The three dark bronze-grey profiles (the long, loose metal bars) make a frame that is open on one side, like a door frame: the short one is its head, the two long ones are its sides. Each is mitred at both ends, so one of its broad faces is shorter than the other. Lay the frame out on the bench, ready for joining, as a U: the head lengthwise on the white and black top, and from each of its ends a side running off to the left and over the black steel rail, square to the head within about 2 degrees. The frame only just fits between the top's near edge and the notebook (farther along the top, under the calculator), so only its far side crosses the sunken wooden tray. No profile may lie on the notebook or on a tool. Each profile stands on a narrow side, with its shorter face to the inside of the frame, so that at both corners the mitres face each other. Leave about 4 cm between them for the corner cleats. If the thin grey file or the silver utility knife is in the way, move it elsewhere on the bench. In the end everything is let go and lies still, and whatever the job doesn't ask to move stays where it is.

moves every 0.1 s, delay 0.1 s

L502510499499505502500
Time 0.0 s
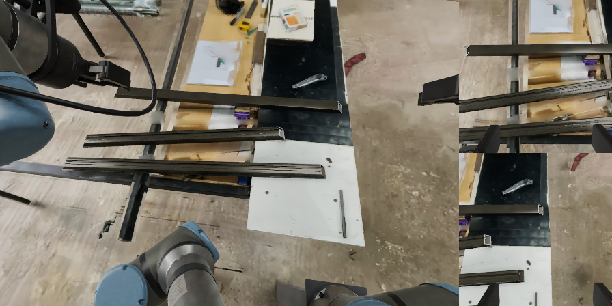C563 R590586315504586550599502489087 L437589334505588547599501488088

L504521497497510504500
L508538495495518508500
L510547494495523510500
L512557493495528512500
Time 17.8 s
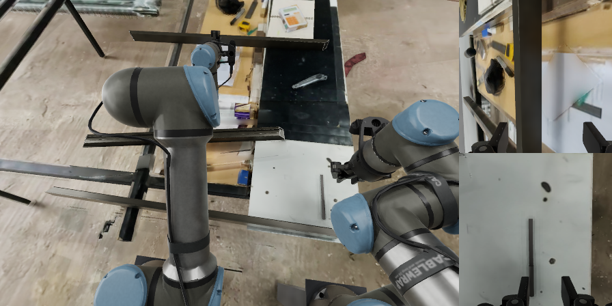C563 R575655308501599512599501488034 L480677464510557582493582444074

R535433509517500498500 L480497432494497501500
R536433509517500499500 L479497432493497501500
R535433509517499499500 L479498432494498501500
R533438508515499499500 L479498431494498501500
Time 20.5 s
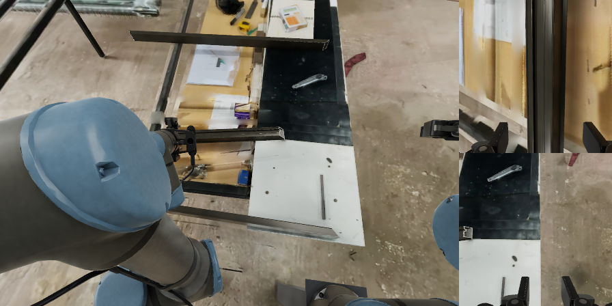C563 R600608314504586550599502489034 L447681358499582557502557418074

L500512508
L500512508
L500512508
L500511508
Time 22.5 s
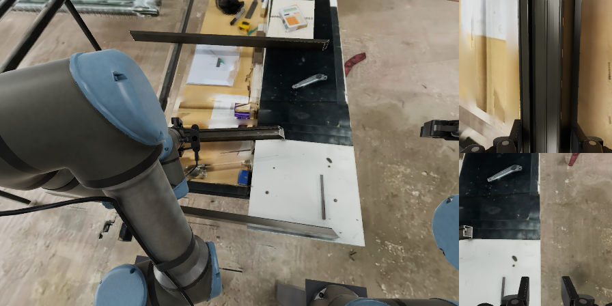C563 R600608314504586550599502489034 L447693368499582557502557418047

L500494499494500500490
L500487499489500500490
L500482499480500500490
L500481500475500500490
L501486501470500500490
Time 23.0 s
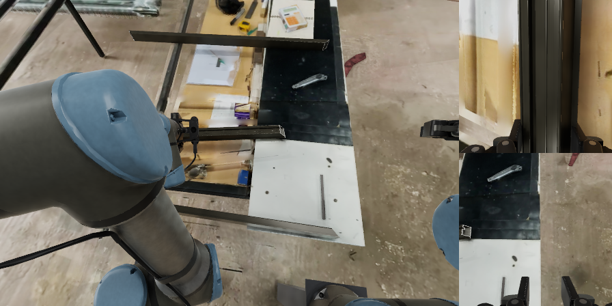C563 R600608314504586550599502489034 L447690367499591541502541409047

L501492501469500499490
L501497501468500499490
L501498500467500499490
L501499500467500500490
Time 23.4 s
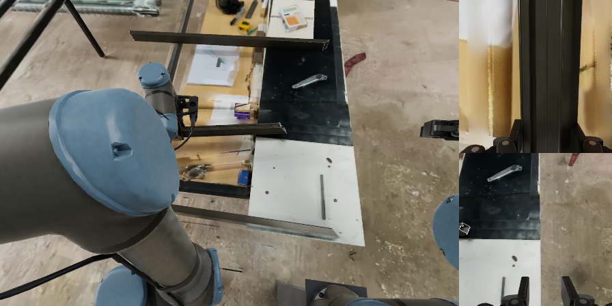C563 R600608314504586550599502489034 L447688366500600501502501400047

L501498500467500500490
L501498500467500500490
L501497501466500499490
L501498501467500499490
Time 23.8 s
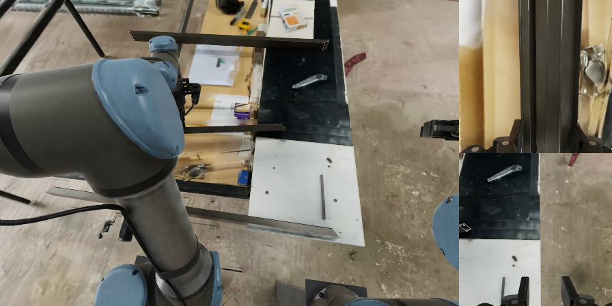C563 R600608314504586550599502489034 L447687366500591459502459409047

L501498500467500499490
L501501500471500500490
L500503500473500500490
L500509500483500500490
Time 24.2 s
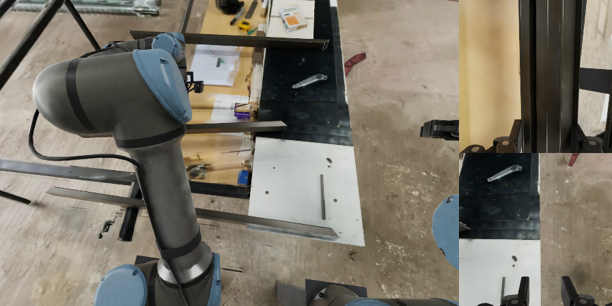C563 R600608314504586550599502489034 L448687366501567426501426433047

L500513500489500500490
L501509500497500500527
L500503500498500500527
L500499500500500500527
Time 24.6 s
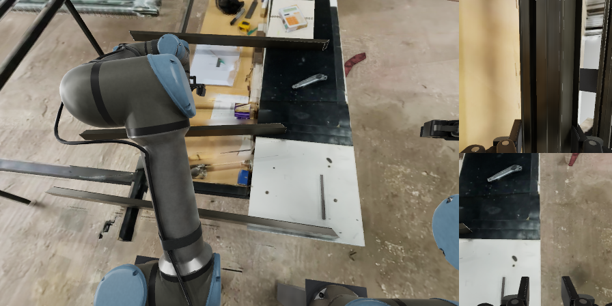C563 R600608314504586550599502489034 L448690366501557418501418443050

L500499500500500500521
L500500501500500500508
hold
hold
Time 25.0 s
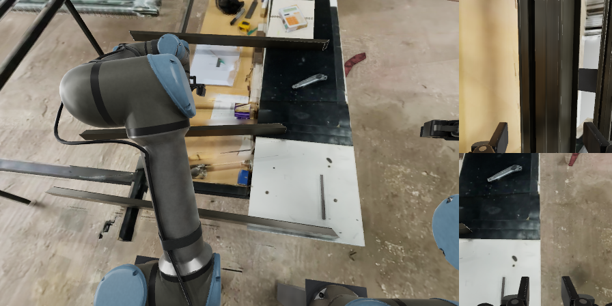C563 R600608314504586550599502489034 L448690366501557418501418443074

hold
hold
L500500500506500500500
L500501501511500500500
L500500501520500500500
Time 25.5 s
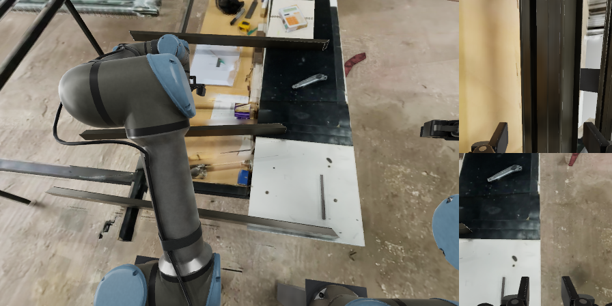C563 R600608314504586550599502489034 L448691366501560420501420440074

L500500503525500500500
L500499503531500501500
L500499503533500501500
L500499503534500500495
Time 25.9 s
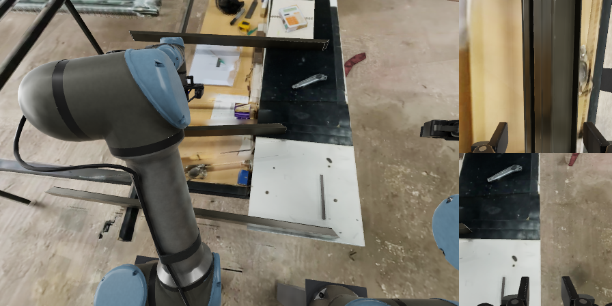C563 R600608314504586550599502489034 L448691367500583444501444417074

L500499503534500500495
L499499504531500500488
L499498503528500501492
L500498502520500500489
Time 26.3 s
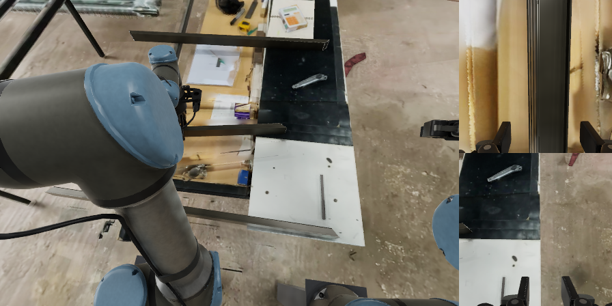C563 R600608314504586550599502489034 L448691368500598482501482402065

L500498501515500500500
L500499501507500500460
L500500501504500500460
L500500500500500500460
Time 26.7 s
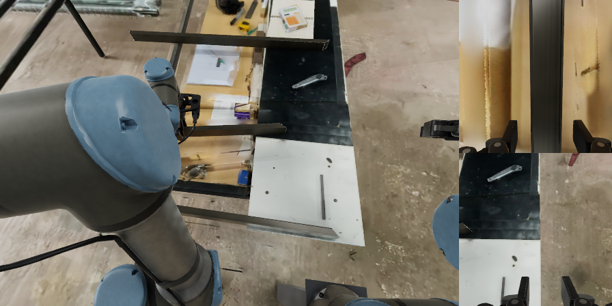C563 R600608314504586550599502489034 L448691368500600499501499400049

L500500500500500500460
L500500500500500500475
L499500500500500500476
L499500500500500500476
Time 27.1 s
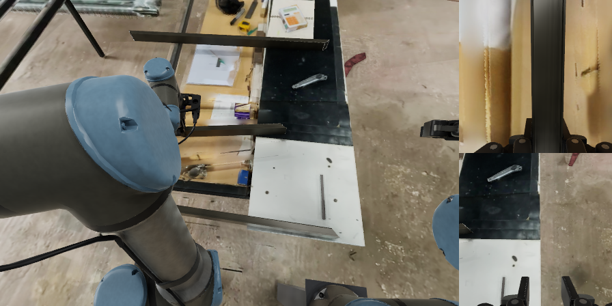C563 R600608314504586550599502489034 L448691368500600500501500400025

hold
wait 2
L502487500
L503474500
L523466503501493500490
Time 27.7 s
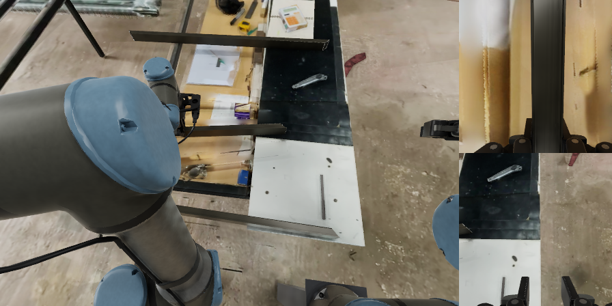C563 R600608314504586550599502489034 L448689368500600499501499400025

L541469504501488500490
L562481504501483500490
L567489504500482500490
L572496504500480500490
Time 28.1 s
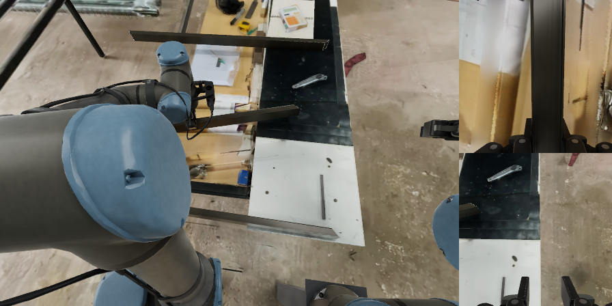C563 R600608314504586550599502489034 L464680369500600499517499401025

L571496504500480500490
L572497504501480500490
L572497504500480500490
L572497504500480500490
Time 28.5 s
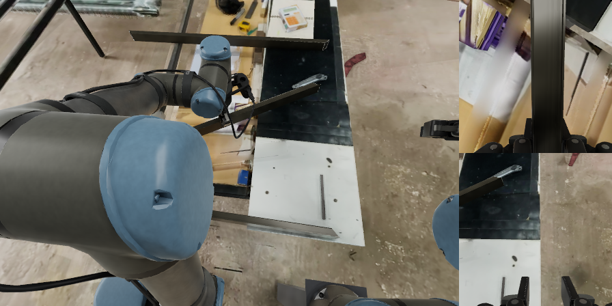C563 R600608314504586550599502489034 L490678370500600499542500409025

L571497504500480500490
L572497503500480500490
L572497504500480500490
L572497503500480500490
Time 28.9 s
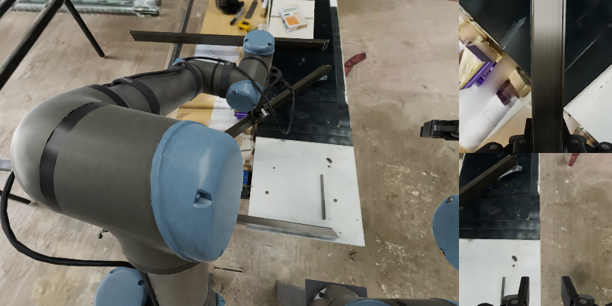C563 R600608314504586550599502489034 L516677372500600499564500423025

L572497504500480500490
L572496503500480500490
L573496504500480500490
L573497503500480500490
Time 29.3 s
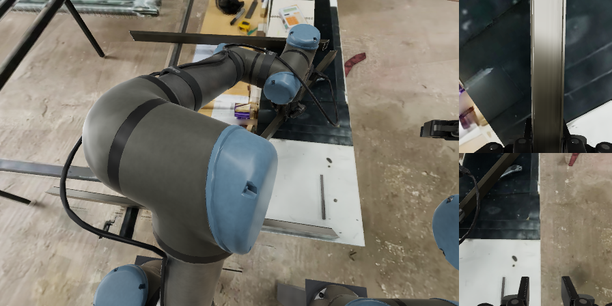C563 R600608314504586550599502489034 L543676373500600499581500442025

L572498503500480500490
L572497502500480500490
L572497503500480500490
L568498503500482500490
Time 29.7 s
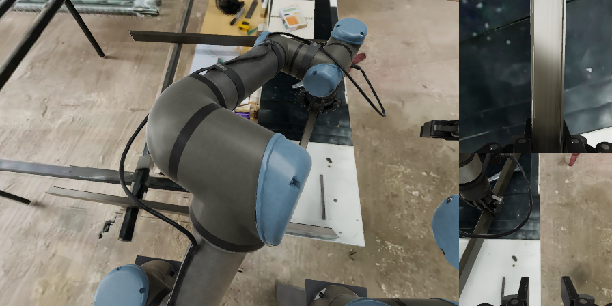C563 R600608314504586550599502489034 L569675375500600499594500465025

L563499503500483500490
L545505501500488500490
L530510500500492500490
L512509499
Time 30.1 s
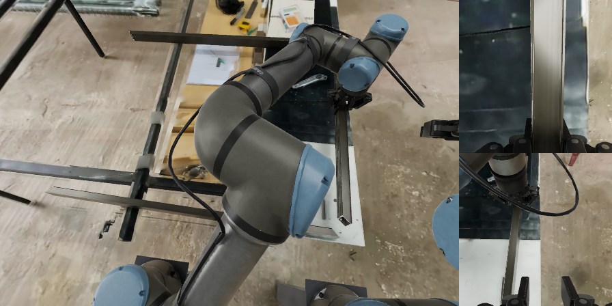C563 R600608314504586550599502489034 L589676376500600499599500484025

L506503500
hold
hold
L501508500
L501517500
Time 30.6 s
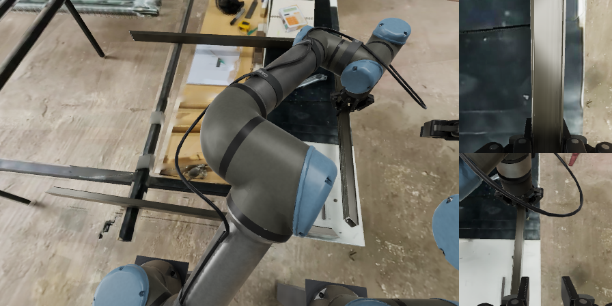C563 R600608314504586550599502489034 L591677376499600499599500485025

L500527500
L500531499
L500526499
L500520499
